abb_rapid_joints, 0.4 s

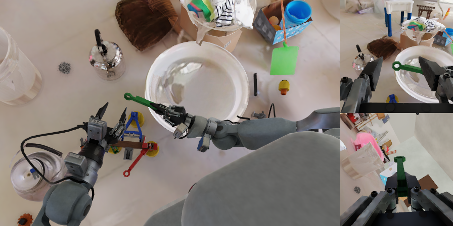R joints -49 43 -43 97 -35 5 48, 406 -3 378, 71 67 24, 14 -46 88, 12. L joints 100 -17 -38 -139 -59 10 -5, 401 109 505, 72 -62 -33, -65 -76 0, 58. Camera 110 68 1198, 28 -14 -95, -44 -90 0
T_ROB_R: MoveAbsJ [-48.8,43.3,-43.2,96.8,-35.1,4.6,48.1], vmax, fine, tool0;
T_ROB_R: g_MoveTo 11.9;
T_ROB_L: MoveAbsJ [99.5,-16.9,-38.1,-139.1,-59.1,10.3,-4.5], vmax, fine, tool0;
T_ROB_L: g_MoveTo 58.4;

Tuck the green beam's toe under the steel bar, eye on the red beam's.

T_ROB_R: g_MoveTo 0.0;
T_ROB_L: MoveAbsJ [98.7,-17.1,-37.1,-139.4,-64.1,10.8,-4.1], vmax, fine, tool0;
T_ROB_L: g_MoveTo 59.7;
